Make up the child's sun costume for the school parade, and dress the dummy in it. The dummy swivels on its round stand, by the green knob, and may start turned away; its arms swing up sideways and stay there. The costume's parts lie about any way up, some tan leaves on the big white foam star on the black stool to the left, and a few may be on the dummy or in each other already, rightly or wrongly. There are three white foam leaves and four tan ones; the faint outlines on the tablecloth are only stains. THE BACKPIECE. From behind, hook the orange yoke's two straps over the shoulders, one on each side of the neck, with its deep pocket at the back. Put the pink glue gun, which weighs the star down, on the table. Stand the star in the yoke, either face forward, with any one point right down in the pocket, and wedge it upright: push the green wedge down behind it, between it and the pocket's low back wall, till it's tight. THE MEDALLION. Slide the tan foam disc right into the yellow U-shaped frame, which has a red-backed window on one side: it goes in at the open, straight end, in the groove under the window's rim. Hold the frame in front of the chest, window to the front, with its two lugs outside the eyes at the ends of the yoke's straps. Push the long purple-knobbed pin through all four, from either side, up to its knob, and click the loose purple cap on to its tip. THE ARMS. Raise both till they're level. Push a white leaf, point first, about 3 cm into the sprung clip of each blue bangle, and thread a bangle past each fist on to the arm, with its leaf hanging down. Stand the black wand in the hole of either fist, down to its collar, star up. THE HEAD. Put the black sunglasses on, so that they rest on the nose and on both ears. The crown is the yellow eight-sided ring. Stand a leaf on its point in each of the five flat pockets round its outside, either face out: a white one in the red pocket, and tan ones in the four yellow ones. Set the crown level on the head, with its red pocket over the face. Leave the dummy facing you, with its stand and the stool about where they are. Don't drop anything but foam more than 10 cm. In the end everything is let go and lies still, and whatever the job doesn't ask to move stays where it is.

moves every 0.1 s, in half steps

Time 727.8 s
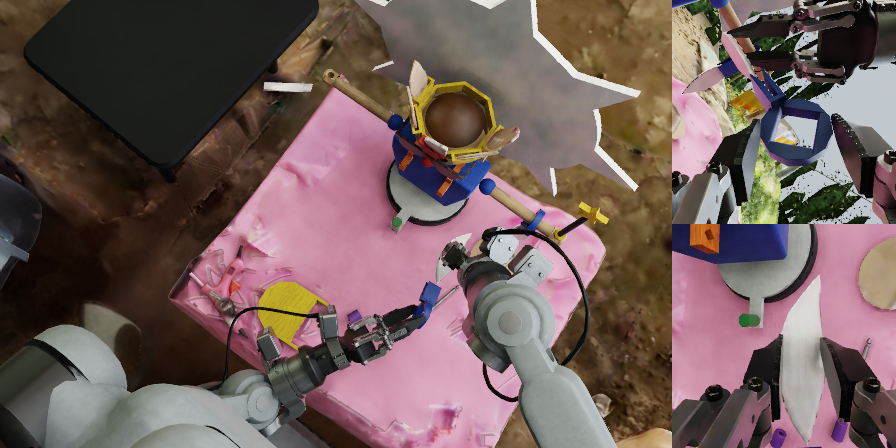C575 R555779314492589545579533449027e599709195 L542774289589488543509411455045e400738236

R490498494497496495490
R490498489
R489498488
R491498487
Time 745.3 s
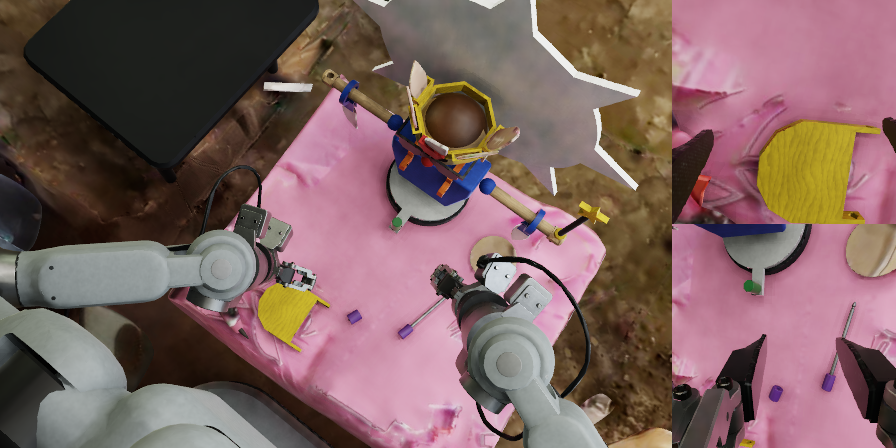C575 R551768301493590544580531449047e603703187 L486804309519597516592488463100e381715286

L490526433507518510500
L496514457503510505500
L496512466503508505500e505502504
L492512472505510506500e505502506
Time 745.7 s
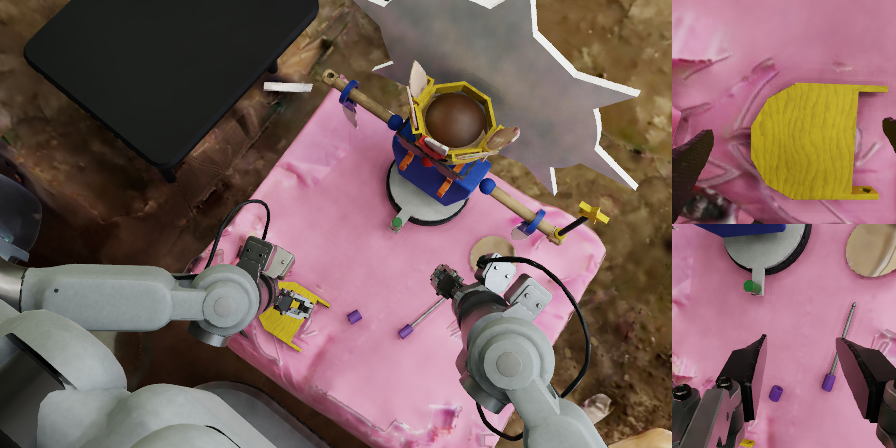C575 R551768301493590544580531449047e603703187 L484808301516597519589494455100e382717284

L495512469505512506500
L496508475505508504500
L499506476502506504500
L497506481
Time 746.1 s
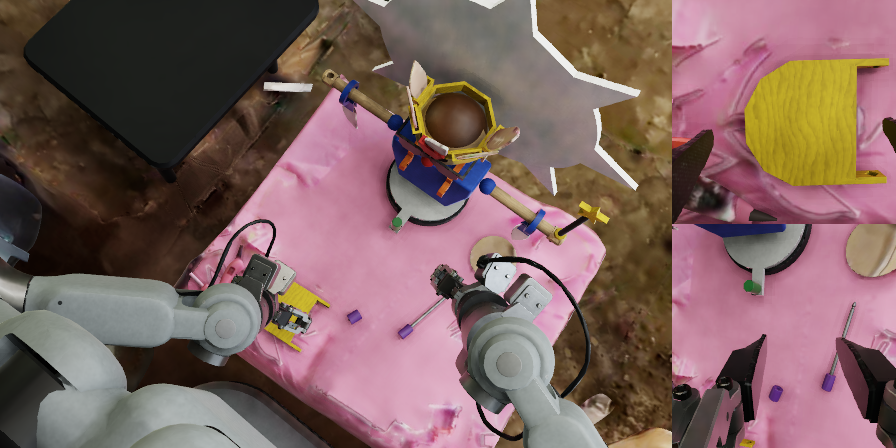C575 R551768301493590544580531449047e603703187 L484809297514597521587498451100e383718284

L498506483501506502500
L496506484504506503500e501498506
L495506482
L497506486501504502500
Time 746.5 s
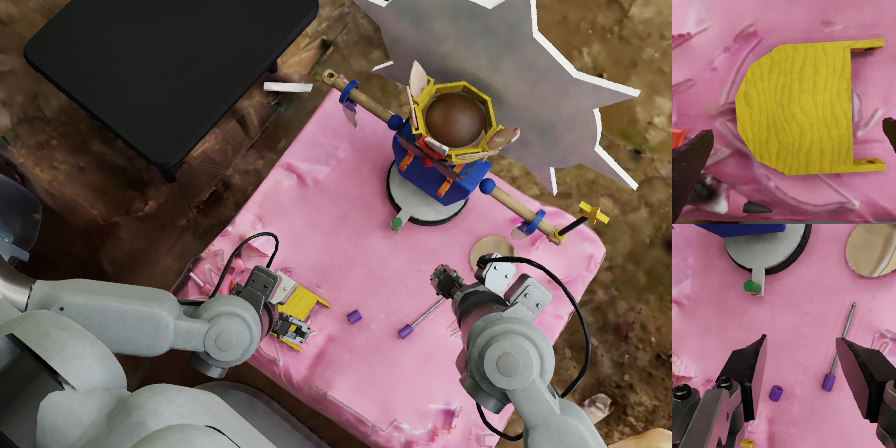C575 R551768301493590544580531449047e603703187 L483811294514597522586500448100e383719284

L497502495
L498500496
hold
hold
L501520506
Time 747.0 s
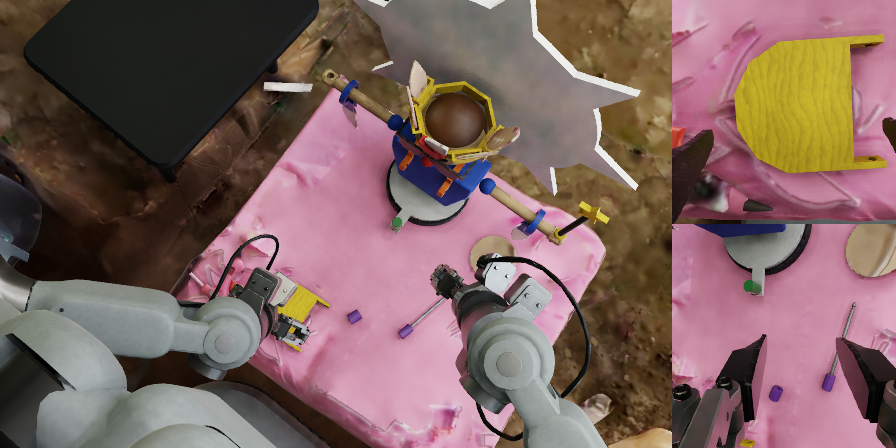C575 R551768301493590544580531449047e603703187 L483811294514596523585500448100e384719284

L502538512
L502546512
L503542510
L502524504501502502460
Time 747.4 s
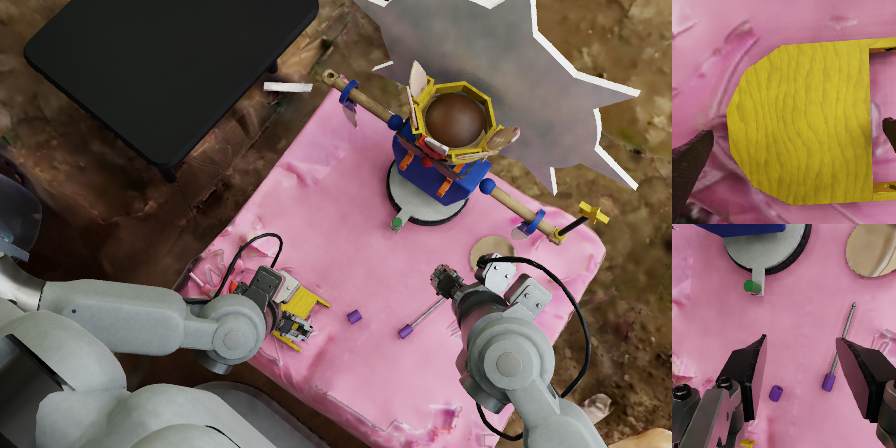C575 R551768301493590544580531449047e603703187 L484818296513596523585501447096e385721284

L498508501501502502460
L499502498500500500460
L498502501500500500460
L498502501500500500460
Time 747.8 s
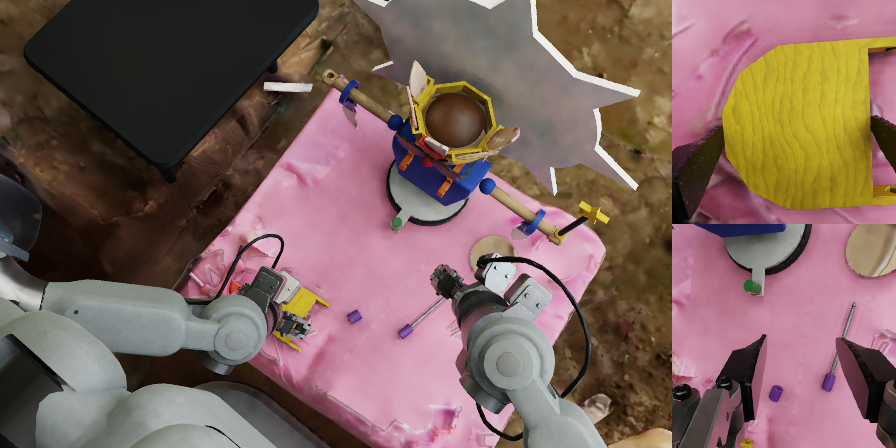C575 R551768301493590544580531449047e603703187 L484819296513596523585501447088e386721284

L498502501500500500460
L497484499
L498466501
L501454502
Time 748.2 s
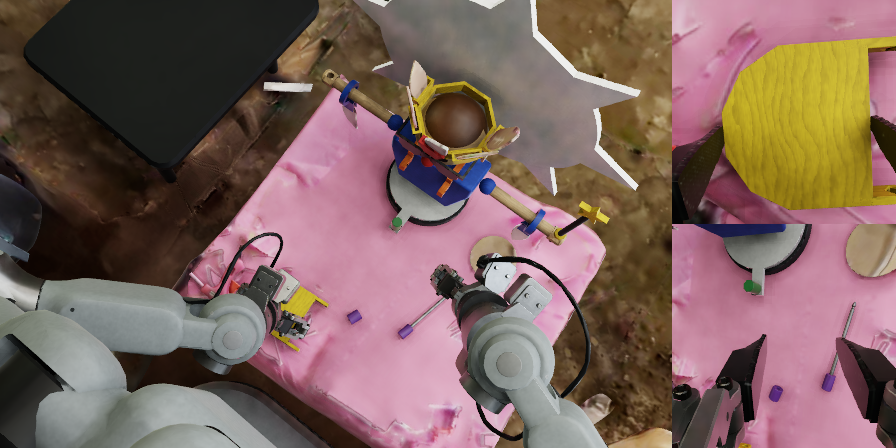C575 R551768301493590544580531449047e603703187 L484815296513597523585501447088e385720284

L503452501
L501470502
L501488502
hold
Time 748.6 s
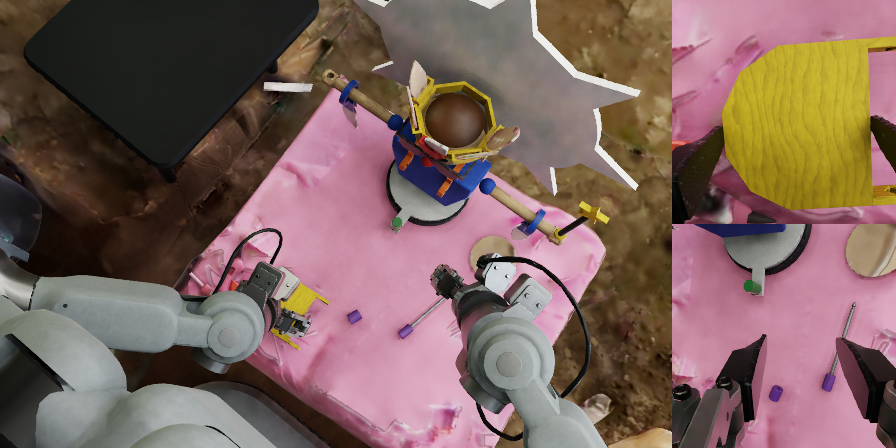C575 R551768301493590544580531449047e603703187 L484810296513596523585501447088e384718285

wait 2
L511486494489498488490
L522470491478496475490
R494504492513494507486 L525460500478494471490
R486506482527490513486 L527462500478494471490
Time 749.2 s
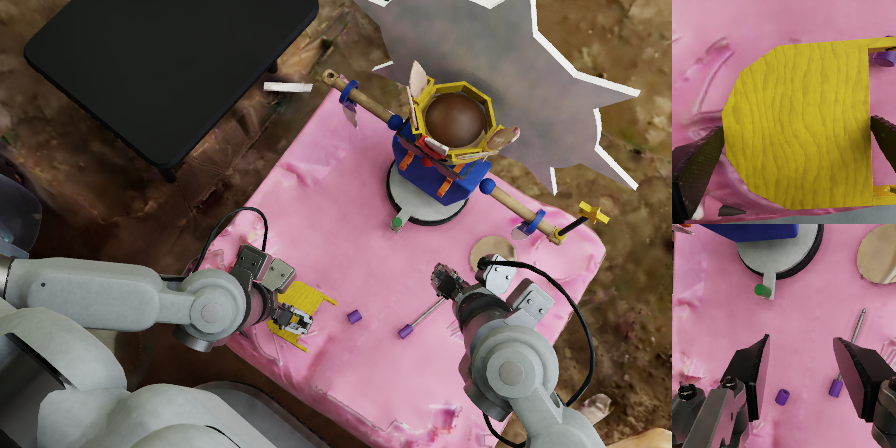C575 R550767302490587548581535453044e604702185 L488806294527596511585482450088e379711288

R485516467529490517490 L527464495478494471490
R478516466527488517500 L525464496479494473490
R482518466526490516500 L522464495479494473490
R483518468528490515500 L523466497478494471490
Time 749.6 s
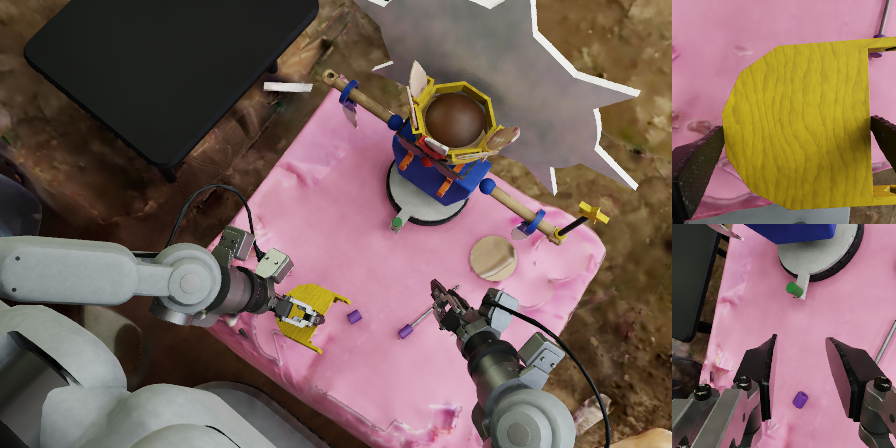C575 R548768297476572565579553470034e602699164 L495798291547588496580456459088e374699292

R481520467527488517500 L521468498476494472490
R485524467526490516500 L520470499477494474490
R491526469526490516500 L520470499477494474490e488480495
R488526468526490516500 L521470496477494474490e490492489
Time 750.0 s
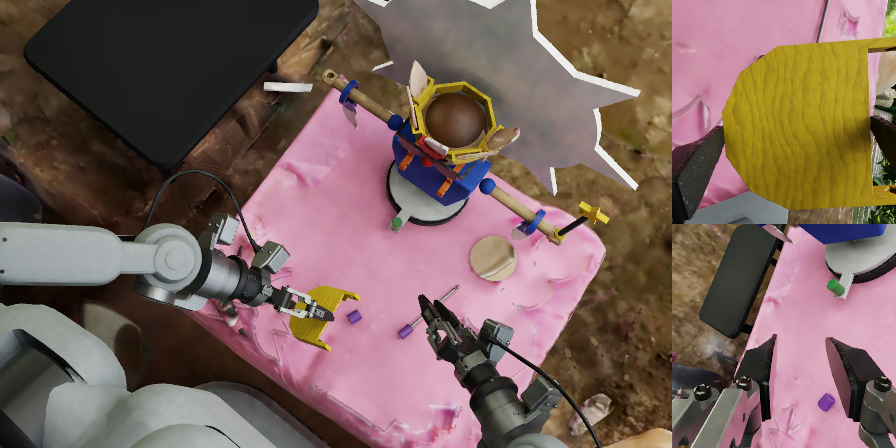C575 R542769292461549578573568494034e599697154 L501789289567572482568431473088e371691293

R495528469526490516500e481518476 L523470497476494472490
R490528467526490516500e480528483 L524470494476494472490
R492526472526492516500 L523472497476494472490
R489522474528490515500 L524470494476494472490
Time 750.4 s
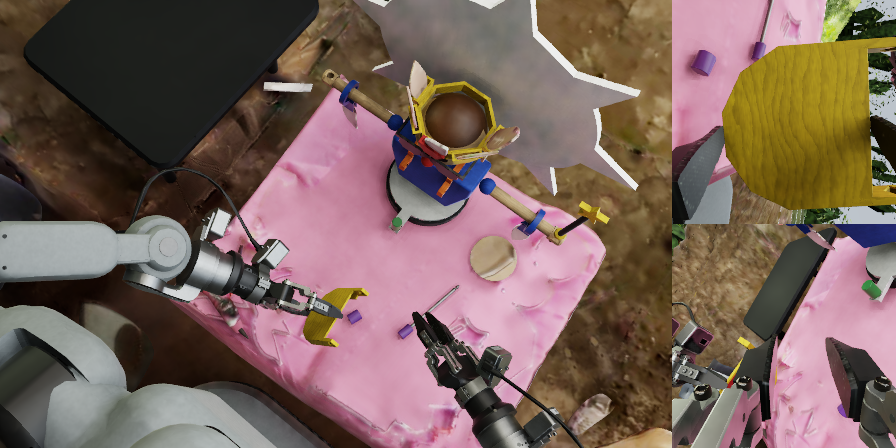C575 R539770287449526582564575516034e596702151 L507782287581553474552415489088e370693290

R491526473528490515500 L525470496476492472490
R491528473526490516500 L527468495476492472490
R490528472526490516500 L526470493474494473490
R489526474528490515500 L526470493474494471490e515538494
